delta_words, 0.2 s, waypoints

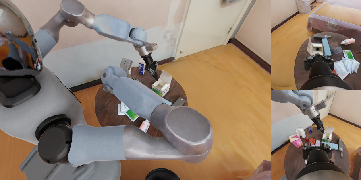R -3 690 574, 28 77 57, 90 -1 -43, 50. L 132 777 662, 40 85 -35, -67 0 -75, 0. Camera 870, -1 80 60, 100 1 0

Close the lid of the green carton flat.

R away 1 tipaway 0 open 1 L right 6 up 32 away 29 tipnear 6 tipright 6 open 1
